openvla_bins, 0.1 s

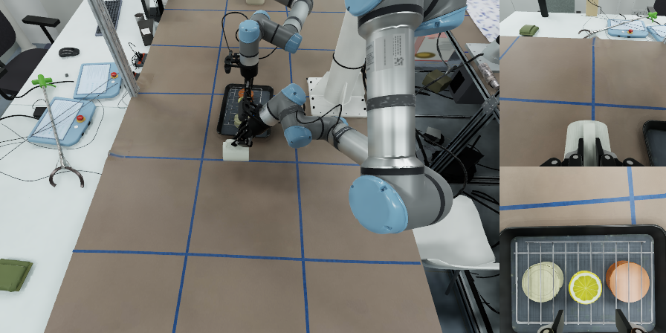R -2 -326 1314, 0 56 83, 10 -82 56, 68. L -56 -94 1108, -65 43 63, -1 -83 56, 17. Camera 1008, 0 -56 -83

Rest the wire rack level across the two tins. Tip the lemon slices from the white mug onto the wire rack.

128 128 128 128 128 128 197 128 133 131 128 128 128 0
